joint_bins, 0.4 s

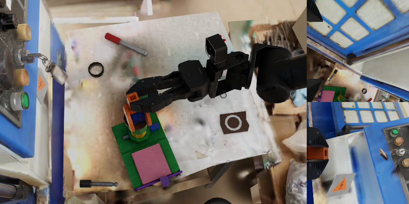R joints -75 -83 118 -113 -83 -37 36, 425 -160 243, 42 91 2, 88 -40 -24, 24. L joints 136 39 -172 -118 -164 69 48, 265 234 528, 54 -9 -84, -16 -99 0, 108. Camera 169 35 1039, 26 -26 -93, -71 -71 0

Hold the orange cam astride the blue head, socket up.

128 128 128 128 127 128 128 94 128 128 128 128 128 128 128 255
